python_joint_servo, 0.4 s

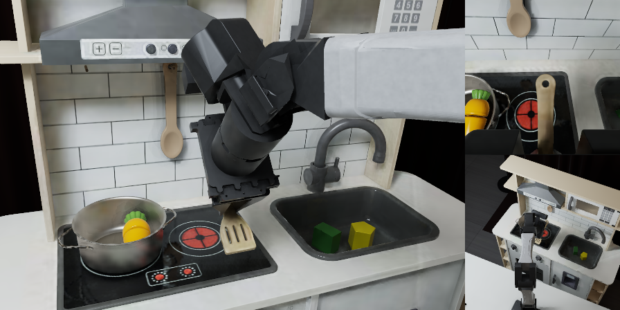R joints 23 90 80 -37 23 18, 392 104 150, 73 -13 -67, -12 -99 6, 13. Camera -28 300 417, 83 -39 -39, -41 -91 5
arm.servo_j([0.393, 1.570, 1.404, -0.652, 0.406, 0.321])
arm.gripper.move(0.013)

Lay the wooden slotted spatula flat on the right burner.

arm.servo_j([0.294, 1.902, 1.679, -0.859, 0.213, 0.365])
arm.gripper.move(0.000)
